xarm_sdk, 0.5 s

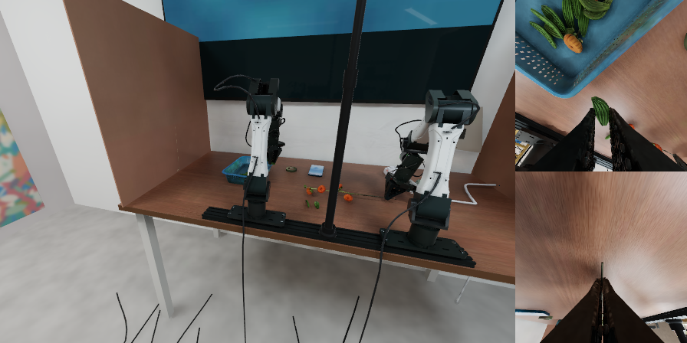R 302 -245 21, -4 31 -95, -99 -11 1, 1. L 329 268 124, -2 0 -100, 69 -73 -1, 20. Camera -597 77 459, 89 25 -38, 27 -96 0
right.set_servo_cartesian([301.6, -244.5, 21.2, 179.7, 18.4, -83.5])
right.set_gripper_position(5)
left.set_servo_cartesian([329.0, 268.0, 123.7, -179.3, 0.8, 43.4])
left.set_gripper_position(183)

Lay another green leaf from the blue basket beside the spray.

right.set_servo_cartesian([301.7, -244.6, 21.1, 179.6, 18.4, -83.6])
right.set_gripper_position(4)
left.set_servo_cartesian([252.7, 139.9, 119.6, -179.4, 1.0, 21.2])
left.set_gripper_position(153)
